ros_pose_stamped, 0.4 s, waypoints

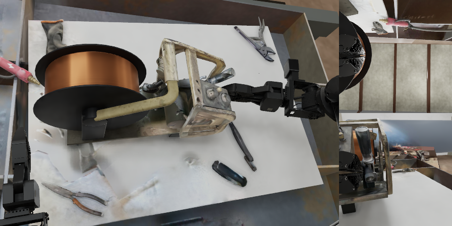R 526 -179 160, 25 92 -30, -8 -29 -95, 0. L 394 331 181, 99 11 -5, 5 1 100, 0. Camera 166 195 850, 37 -27 -89, -9 -96 26
right_pose: {position: {x: 0.5261, y: -0.1791, z: 0.1602}, orientation: {x: -0.800, y: 0.106, z: -0.080, w: 0.585}}
right_gripper: {position: 0.0000}
left_pose: {position: {x: 0.3940, y: 0.3310, z: 0.1811}, orientation: {x: 0.482, y: 0.542, z: 0.513, w: 0.459}}
left_gripper: {position: 0.0000}

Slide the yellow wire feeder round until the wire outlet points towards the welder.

right_pose: {position: {x: 0.5121, y: -0.1776, z: 0.1566}, orientation: {x: -0.804, y: 0.092, z: -0.065, w: 0.583}}
left_pose: {position: {x: 0.3942, y: 0.3310, z: 0.1811}, orientation: {x: 0.483, y: 0.541, z: 0.514, w: 0.459}}
